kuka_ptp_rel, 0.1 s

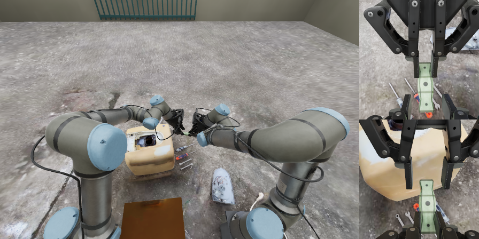R joints -63 -111 -118 -22 116 -51, 529 -133 373, 8 54 -84, 99 -14 0, 21. L joints -108 -120 -96 -46 59 77, 536 -79 388, -8 -54 -84, -99 13 1, 42. Camera -57 -34 1191, 66 -2 -75, 0 -100 3

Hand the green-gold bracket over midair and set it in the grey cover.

R: PTP_REL {A1 0.00, A2 0.30, A3 0.09, A4 -0.37, A5 0.00, A6 -0.01}
R: GRIP(0.3)
L: PTP_REL {A1 0.13, A2 0.35, A3 0.12, A4 -0.56, A5 -0.02, A6 0.16}
L: GRIP(42.5)
